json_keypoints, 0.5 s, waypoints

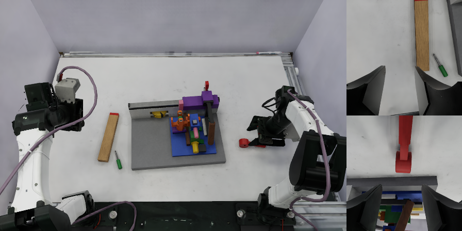R 267 -290 80, 5 17 -98, -100 5 -4, 58. L 267 338 205, 63 -10 -77, -17 -99 -1, 44. Camera -168 9 954, 52 0 -86, -1 -100 0
{"right": {"points": [261.4, -309.9, 198.2, 306.0, -291.6, 81.6, 228.1, -287.6, 78.6]}, "left": {"points": [191.0, 349.9, 296.8, 261.8, 306.3, 204.5, 272.4, 369.4, 205.1]}}

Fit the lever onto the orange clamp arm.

{"right": {"points": [261.0, -310.6, 183.5, 305.9, -288.6, 67.5, 227.4, -281.4, 65.3]}, "left": {"points": [191.0, 349.9, 297.0, 261.8, 306.2, 204.7, 272.5, 369.6, 205.3]}}
